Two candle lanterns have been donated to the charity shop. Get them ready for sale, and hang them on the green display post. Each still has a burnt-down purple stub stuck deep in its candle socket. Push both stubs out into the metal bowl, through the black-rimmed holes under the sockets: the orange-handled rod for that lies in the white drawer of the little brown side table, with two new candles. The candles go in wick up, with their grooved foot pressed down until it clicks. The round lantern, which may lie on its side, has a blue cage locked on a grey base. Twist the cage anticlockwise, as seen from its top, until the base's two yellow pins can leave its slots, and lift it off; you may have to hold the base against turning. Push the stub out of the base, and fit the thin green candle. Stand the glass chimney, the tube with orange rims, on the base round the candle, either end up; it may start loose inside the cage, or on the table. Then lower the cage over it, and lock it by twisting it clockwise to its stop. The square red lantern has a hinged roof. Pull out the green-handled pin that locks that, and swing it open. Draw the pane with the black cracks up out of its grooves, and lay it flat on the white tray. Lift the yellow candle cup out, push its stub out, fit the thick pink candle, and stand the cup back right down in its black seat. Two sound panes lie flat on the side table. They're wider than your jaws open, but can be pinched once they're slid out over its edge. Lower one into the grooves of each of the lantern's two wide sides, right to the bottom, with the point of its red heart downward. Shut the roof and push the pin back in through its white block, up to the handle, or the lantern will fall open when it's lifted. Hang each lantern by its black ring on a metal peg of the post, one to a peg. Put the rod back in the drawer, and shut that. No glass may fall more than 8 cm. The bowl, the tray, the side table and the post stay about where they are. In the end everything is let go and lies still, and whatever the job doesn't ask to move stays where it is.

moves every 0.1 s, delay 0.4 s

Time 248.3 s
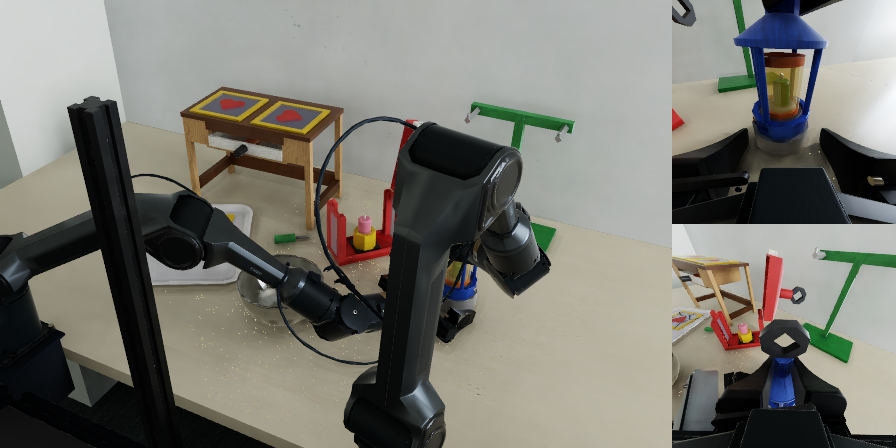C534 R547649463489540591599498513022 L546680459578530554557500418095

L501505505
L499506504
L499506503
L499505503
L499505503
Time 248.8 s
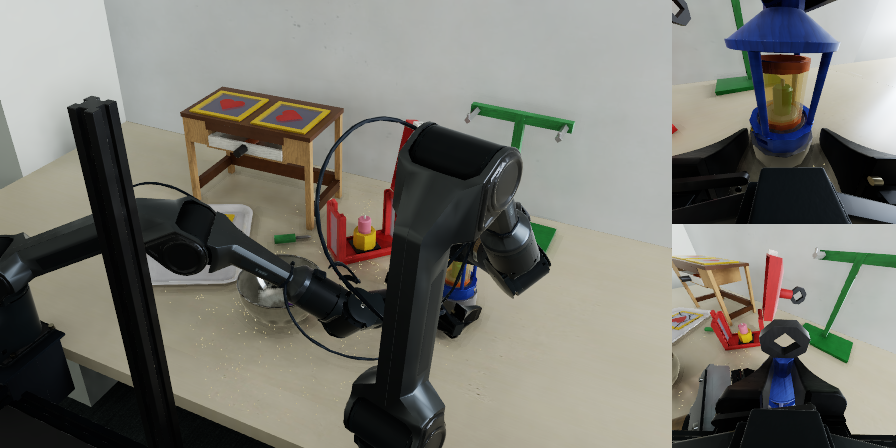C534 R547649463489540591599498513022 L549680461578531554557500418095

L499504503
L500502502
hold
hold
hold
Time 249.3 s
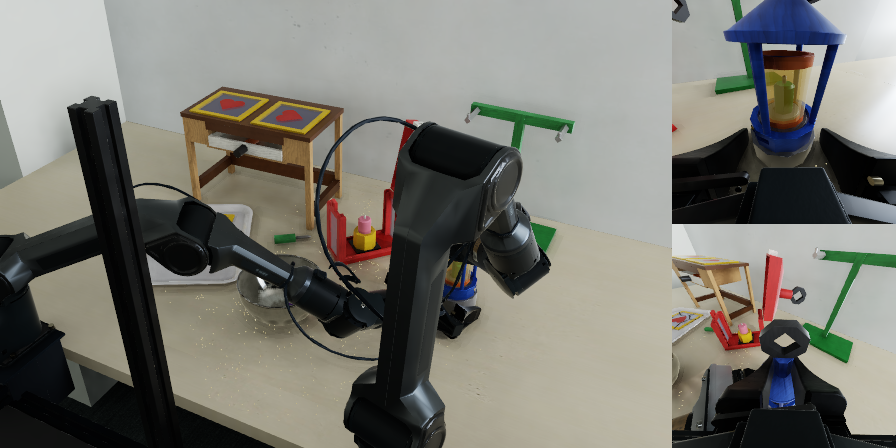C534 R547649463489540591599498513022 L549681462578531554557500418095

hold
L500500499500500500460
L500500499500500500460
L500501499500500500460
L500501500500500500460
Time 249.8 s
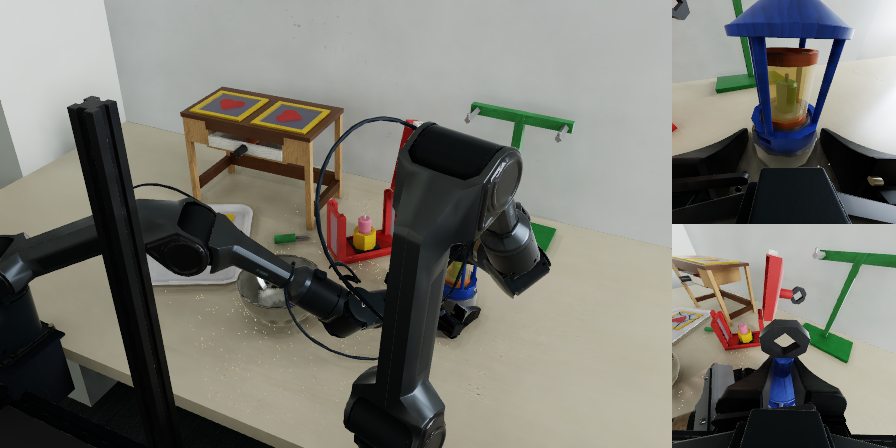C534 R547649463489540591599498513022 L549681462578532555558500418095

L500500500500500500460
L500500500500500500460
R501500500500508501490
R501500500500516501490
R501500499500521500490
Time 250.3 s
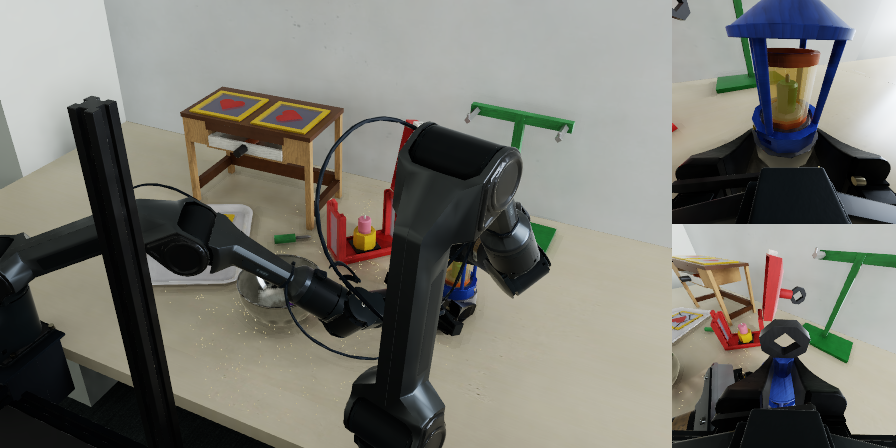C534 R547649463489540591599498513022 L549681462577532555558500418074

R500500499500523500490
R501500499500523500490
R501500499500523500490
R501500498500523500490
R501500498500523500490
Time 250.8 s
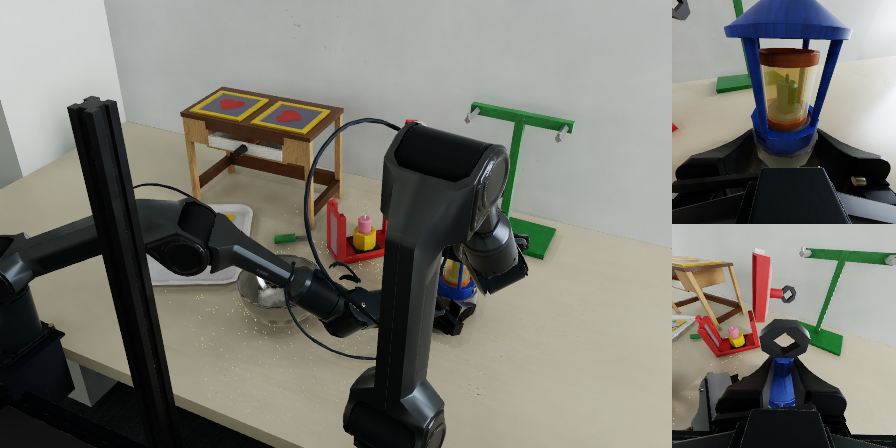C534 R547649464504540591600499496022 L549681462577532555558500418074

R501500497500523500490
R501500497500523500490
R501500498500523500490
R502500498500523500490
R501500498500516500490
